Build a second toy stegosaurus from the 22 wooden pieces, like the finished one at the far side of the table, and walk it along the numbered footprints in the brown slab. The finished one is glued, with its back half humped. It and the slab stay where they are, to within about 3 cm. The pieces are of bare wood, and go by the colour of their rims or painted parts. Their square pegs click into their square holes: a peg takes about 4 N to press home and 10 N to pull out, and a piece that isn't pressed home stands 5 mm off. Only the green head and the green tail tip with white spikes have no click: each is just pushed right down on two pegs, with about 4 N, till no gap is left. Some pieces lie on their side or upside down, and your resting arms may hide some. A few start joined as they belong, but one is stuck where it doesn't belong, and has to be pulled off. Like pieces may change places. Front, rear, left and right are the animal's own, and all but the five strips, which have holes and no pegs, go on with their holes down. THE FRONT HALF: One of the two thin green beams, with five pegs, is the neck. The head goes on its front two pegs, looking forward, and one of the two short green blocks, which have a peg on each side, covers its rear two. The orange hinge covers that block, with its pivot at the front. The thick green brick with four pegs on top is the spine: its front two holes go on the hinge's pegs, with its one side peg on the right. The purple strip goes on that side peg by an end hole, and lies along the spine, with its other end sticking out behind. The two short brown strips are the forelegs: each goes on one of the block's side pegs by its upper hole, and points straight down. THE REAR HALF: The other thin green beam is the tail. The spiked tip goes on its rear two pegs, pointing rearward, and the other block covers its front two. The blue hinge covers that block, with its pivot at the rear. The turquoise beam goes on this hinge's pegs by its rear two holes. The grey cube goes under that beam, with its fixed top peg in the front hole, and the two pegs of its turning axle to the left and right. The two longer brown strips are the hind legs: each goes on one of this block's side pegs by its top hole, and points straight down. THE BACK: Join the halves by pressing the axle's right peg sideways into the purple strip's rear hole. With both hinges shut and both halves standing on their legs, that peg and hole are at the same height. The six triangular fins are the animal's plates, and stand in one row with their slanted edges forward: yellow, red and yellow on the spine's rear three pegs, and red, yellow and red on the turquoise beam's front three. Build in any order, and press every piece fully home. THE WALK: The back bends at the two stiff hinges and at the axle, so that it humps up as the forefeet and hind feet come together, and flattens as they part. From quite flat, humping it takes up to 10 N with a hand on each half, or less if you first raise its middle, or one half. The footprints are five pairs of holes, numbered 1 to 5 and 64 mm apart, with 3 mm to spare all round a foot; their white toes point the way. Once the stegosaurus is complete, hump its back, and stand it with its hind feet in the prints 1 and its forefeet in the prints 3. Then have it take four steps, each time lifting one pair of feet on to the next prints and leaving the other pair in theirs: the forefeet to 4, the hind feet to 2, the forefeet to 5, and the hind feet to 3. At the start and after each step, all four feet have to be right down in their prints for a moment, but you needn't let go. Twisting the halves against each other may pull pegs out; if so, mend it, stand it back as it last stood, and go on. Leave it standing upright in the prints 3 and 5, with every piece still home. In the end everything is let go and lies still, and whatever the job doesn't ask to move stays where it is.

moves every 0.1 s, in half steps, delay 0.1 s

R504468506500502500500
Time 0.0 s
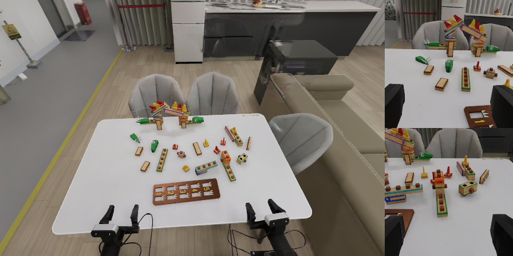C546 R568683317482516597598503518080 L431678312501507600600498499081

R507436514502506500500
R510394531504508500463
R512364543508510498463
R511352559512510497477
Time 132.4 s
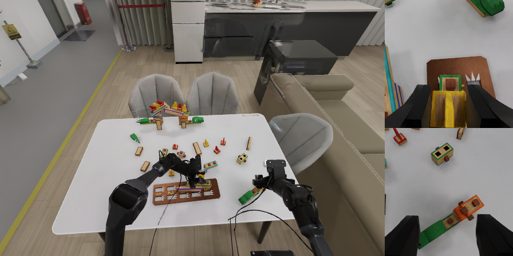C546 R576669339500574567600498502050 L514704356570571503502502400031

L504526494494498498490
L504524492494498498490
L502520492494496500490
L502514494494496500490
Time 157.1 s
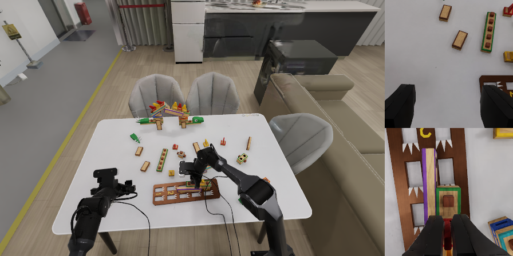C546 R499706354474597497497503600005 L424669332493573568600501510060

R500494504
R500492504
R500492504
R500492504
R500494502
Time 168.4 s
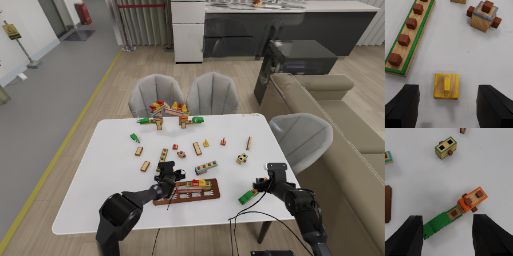C546 R575668335498575566600501501043 L469714369495571571600499508053

R510506535
R510506535
R508506530
R507506522
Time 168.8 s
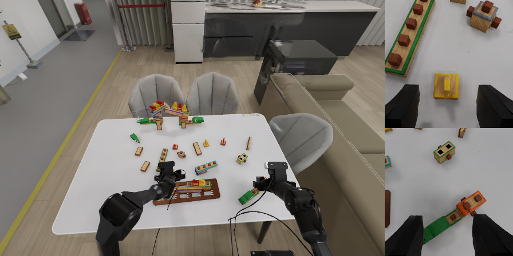C546 R576668338499574567600501500043 L469714369495571571600499508053

R503502512
R502498506
R500498504
R500498502
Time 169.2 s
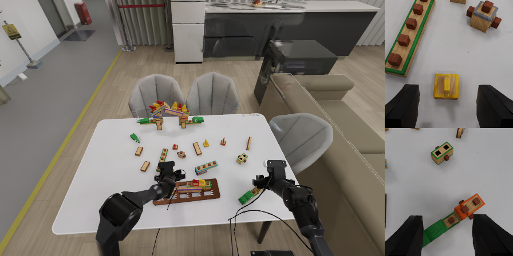C546 R576669339500574567600500500043 L469714369495571571600499508053

hold
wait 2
L496512508
L493524514
L495530520
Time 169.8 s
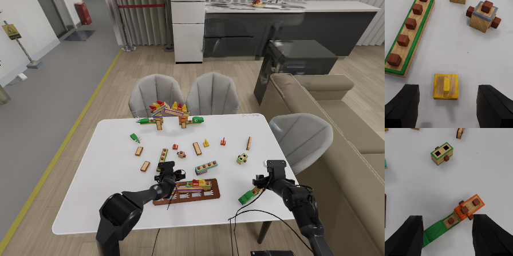C546 R576669339500574567600500500043 L469715370496571571600499507053

L495528522
L497518524
L499510526
L499506524
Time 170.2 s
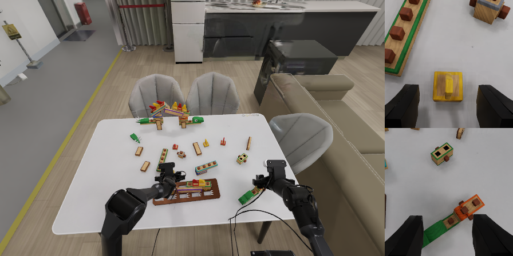C546 R576669339500574567600499501043 L469720371496572569600500506053

L497500520
L497500520
L497500522
L497502522
